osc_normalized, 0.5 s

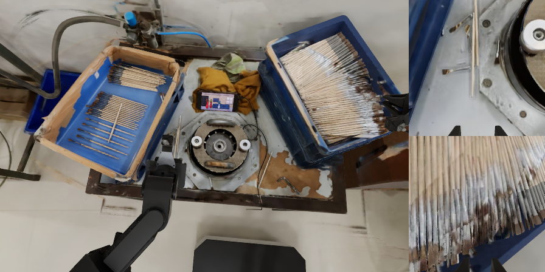R 762 -166 325, 60 35 -72, 67 27 69, 14. L 581 384 186, 53 3 -85, 0 -100 -4, 20. Base. Camera 457 281 886, 29 1 -96, 9 -100 1

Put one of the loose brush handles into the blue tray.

[0.000, 0.000, 0.000, 0.000, 0.000, 0.000, 0.71, 0.105, 0.059, -0.319, -0.028, -0.003, 0.018, 0.58, 0.000, 0.000, 0.000]
